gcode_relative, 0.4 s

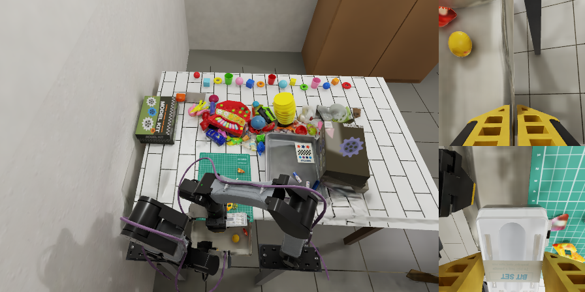R 100 21 57, -5 -14 -99, 100 4 -6, 46. L 7 27 -71, 24 -51 -83, -96 -2 -26, 2. Camera -177 14 946, 55 2 -83, 6 -100 1

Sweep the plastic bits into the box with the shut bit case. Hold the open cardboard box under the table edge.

T1 G91 G1 X0.0 Y-0.2 Z-0.2 A-0.1 B0.0 C-0.1 S0.0
T2 G91 G1 X0.0 Y0.0 Z0.0 A0.0 B0.0 C0.0 S1.2
